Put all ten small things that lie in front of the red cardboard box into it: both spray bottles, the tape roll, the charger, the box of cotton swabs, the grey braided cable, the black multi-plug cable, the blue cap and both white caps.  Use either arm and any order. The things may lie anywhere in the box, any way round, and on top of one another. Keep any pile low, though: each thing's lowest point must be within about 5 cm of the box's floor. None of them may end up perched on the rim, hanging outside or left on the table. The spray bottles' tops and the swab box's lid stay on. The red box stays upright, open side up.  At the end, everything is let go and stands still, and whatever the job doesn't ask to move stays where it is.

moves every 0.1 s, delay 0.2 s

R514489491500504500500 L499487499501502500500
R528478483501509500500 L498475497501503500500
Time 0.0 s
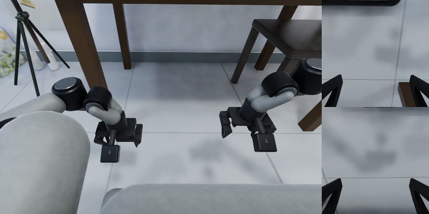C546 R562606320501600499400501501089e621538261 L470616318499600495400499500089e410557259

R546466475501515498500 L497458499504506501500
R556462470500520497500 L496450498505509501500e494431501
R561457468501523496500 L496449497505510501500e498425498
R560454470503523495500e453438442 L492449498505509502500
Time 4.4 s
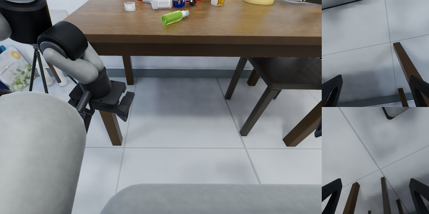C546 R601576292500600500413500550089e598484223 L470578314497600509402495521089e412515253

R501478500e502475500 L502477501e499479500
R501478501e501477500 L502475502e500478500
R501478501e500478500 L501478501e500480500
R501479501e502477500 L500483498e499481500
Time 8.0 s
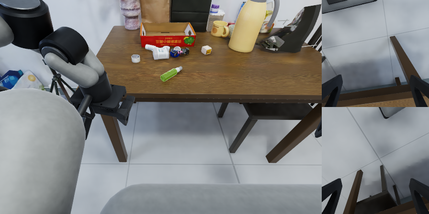C545 R599576297500600500414500550089e596483228 L468580319498600506402497522089e409515259

hold
L501502498
L501501498
hold
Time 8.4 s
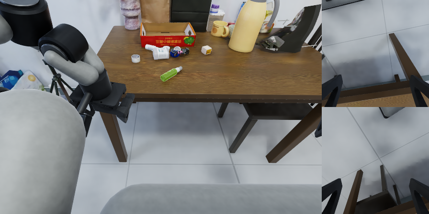C545 R600576297500600500414500551089e596483228 L468579320498600509403496522089e409515259

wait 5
R500492500e500492499 L500492500e500492500
R500485500e500485499 L500485500e500485500
R500481500e501479499 L500482500e499481500
R500478499e502476499 L501480499e499478500
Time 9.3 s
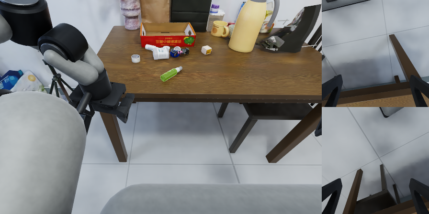C545 R600575298500600501414500550089e596482228 L468578320498600508402496521089e409514259

R500477498e500475499 L501476501e499477500
R499478499e500476499 L501477500e500478500
R500479499e500477499 L501477501e500479500
R501478499e500477499 L501474503e500478500
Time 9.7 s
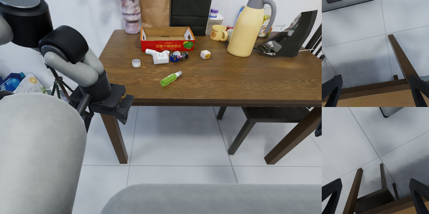C545 R600574297500600500413500550089e595482228 L467578318497600506402496521089e409513259

R500478499e501477499 L501478501e499479500
R499478499e502475499 L501480500e498479501
R500477498e501475499 L501475503e499477501
R500477500e500476500 L501477500e500478500
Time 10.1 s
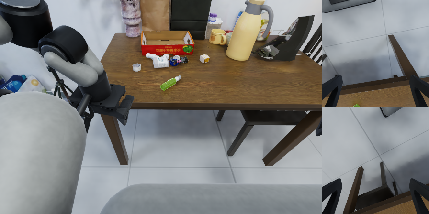C546 R601579298500600500413500549089e597487229 L468583318498600506402496520089e411518258

R500478499e500477499 L500477500e500478500
R499479500e501477499 L501478501e499479500
R499478499e502475499 L501476502e499477501
R500477499e501475499 L501476502e499478500
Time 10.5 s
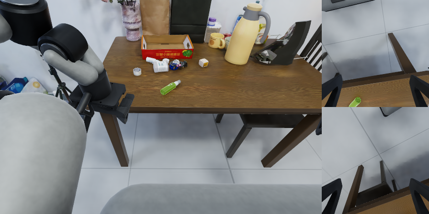C546 R596576299501600501413500550089e591484229 L463580320498600507402496521089e406515260

R500478499e500477499 L501477501e499479500
R499479499e500478499 L501478501e500479500
R499479499e501477499 L500479501e499479500
R500482499e502479499 L500483499e499483500
